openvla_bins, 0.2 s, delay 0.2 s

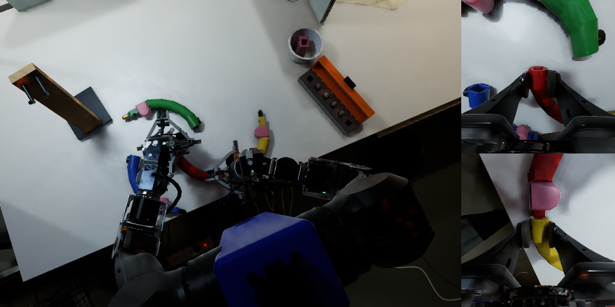R 1 59 899, -27 18 95, -13 -98 15, 30. L -164 -31 914, -3 -11 99, 99 -12 2, 30. Camera 919, 0 -16 -99

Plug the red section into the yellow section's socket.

125 128 127 128 129 128 0 128 128 128 128 128 128 0
